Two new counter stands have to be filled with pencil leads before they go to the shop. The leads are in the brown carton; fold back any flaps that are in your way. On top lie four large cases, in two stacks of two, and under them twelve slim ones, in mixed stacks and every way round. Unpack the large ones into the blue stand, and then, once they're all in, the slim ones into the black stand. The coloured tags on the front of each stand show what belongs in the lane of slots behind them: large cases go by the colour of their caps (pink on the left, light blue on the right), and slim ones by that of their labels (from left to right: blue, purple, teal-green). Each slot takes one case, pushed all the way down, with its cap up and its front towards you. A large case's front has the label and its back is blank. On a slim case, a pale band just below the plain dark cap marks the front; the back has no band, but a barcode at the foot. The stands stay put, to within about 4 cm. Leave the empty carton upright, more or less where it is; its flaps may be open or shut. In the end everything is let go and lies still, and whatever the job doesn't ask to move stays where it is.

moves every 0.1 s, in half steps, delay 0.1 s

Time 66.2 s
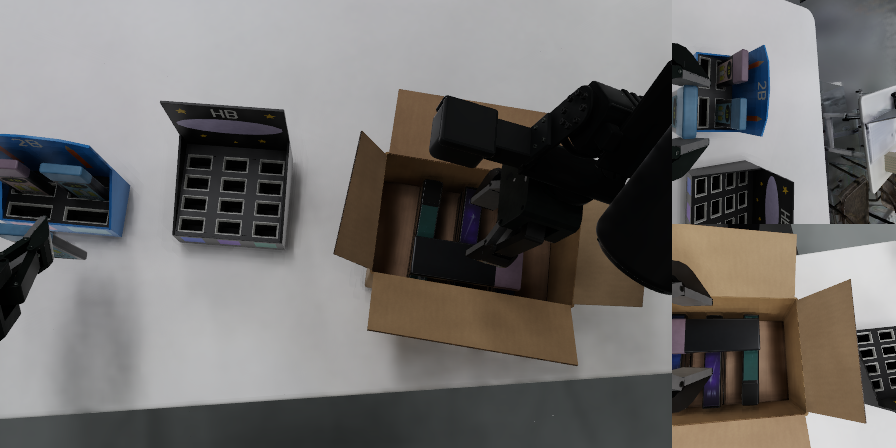C576 R537669288469594486518520596054e599592232 L425656287506571571600500492045e378592179

R500518496 L502516502
R503518494 L504516502
R501516494498498500500 L504514502
R500514496 L502512502
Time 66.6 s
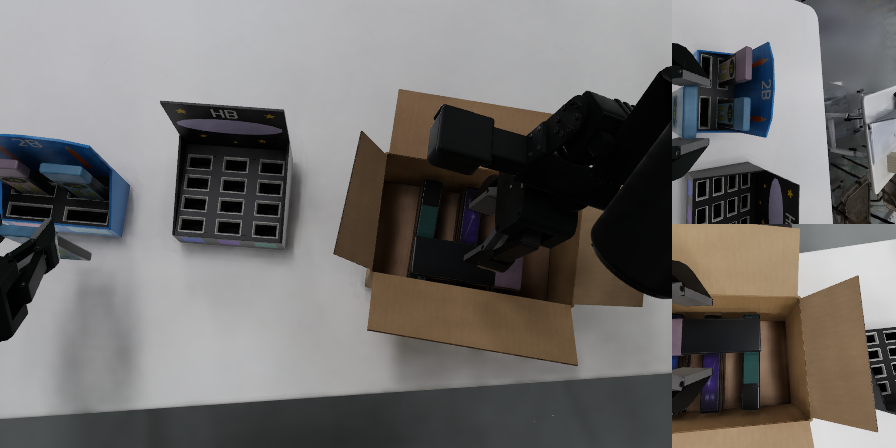C576 R537671288469594486517520596054e599593231 L425659287505571570600500492045e379594179

R502510496 L502506502
R502506496
R502504498
hold
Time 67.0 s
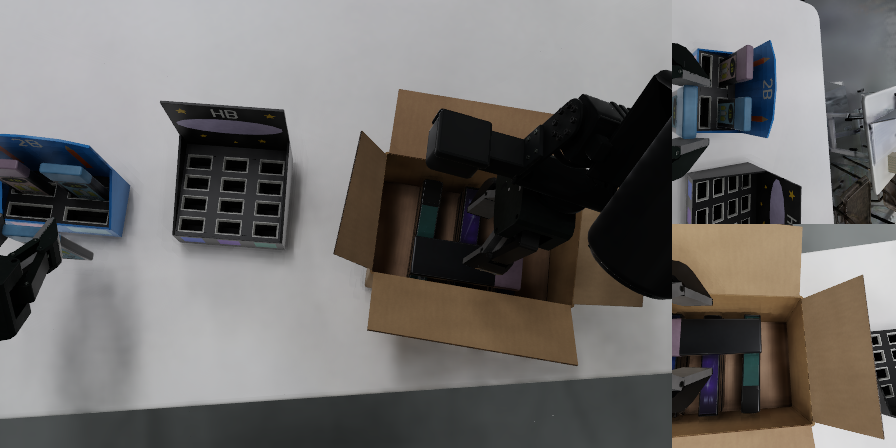C576 R537673287470594485517521596054e599594231 L426660288506571571600500492045e379595180

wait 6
R496504500 L499502506
R492508499 L501502512
R488510499 L502500514
R488510499 L502498514
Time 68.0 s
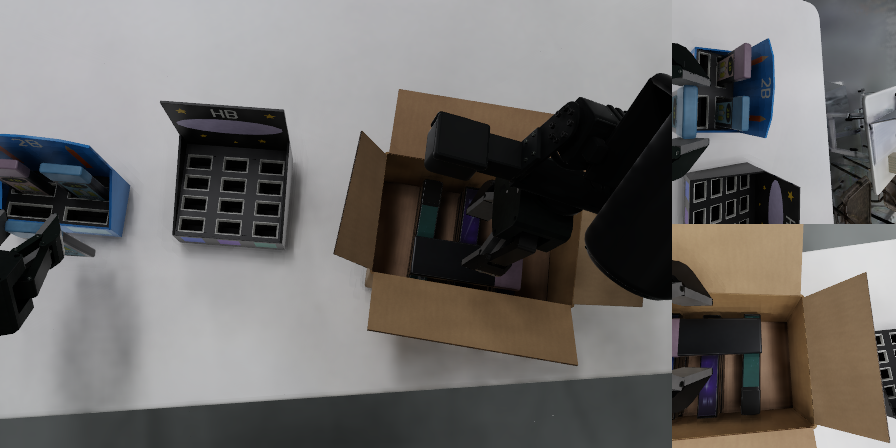C576 R537674287470594485517521596054e598594232 L426660289506571570600500492045e380597181

R490510499500498500500 L500498516
R490510499 L500500516
R488510499 L502500516
R488510499500498500500 L502500514
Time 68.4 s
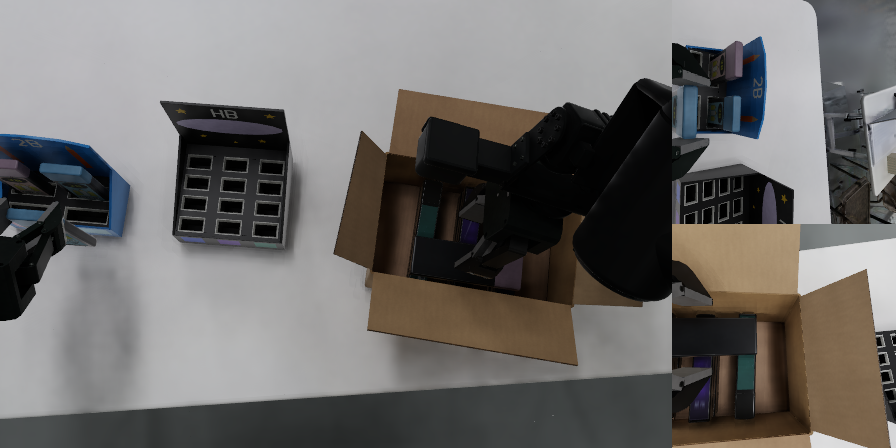C576 R535676287470594485516521596054e597595232 L426661292505571570600500492045e381600183

R488510499 L502498514
R490512497 L502500514
R490512499498498500500 L502500516
R490510499 L500500516
